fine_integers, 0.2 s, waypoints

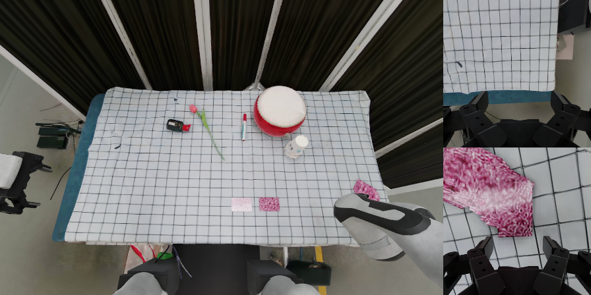R 303 -541 49, 15 -9 -98, -97 19 -17, 66. L 324 469 322, -1 -1 -100, -100 2 1, 85. Camera 234 -16 877, 37 -1 -93, 2 -100 2
30328,-54139,4940,-19445,23713,-2546,6648,32421,46862,32192,21930,-22310,43,8495

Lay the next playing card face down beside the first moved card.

30312,-55440,4583,-19474,23693,-2551,6642,32426,46861,32193,21928,-22315,44,8495
